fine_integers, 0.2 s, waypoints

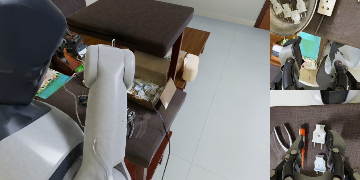R 296 -11 46, -45 -21 -87, 3 97 -25, 46. L 458 285 151, 29 -22 -93, -95 -15 -26, 53. Camera -81 -367 714, 62 33 -71, 47 -88 0
29574,-1069,4561,-1163,-26621,3337,4565,45773,28462,15107,-22929,20291,-5815,5257

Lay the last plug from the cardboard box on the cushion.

32106,-1942,6766,-798,-27264,2908,4592,45769,28451,15101,-22906,20304,-5820,5267
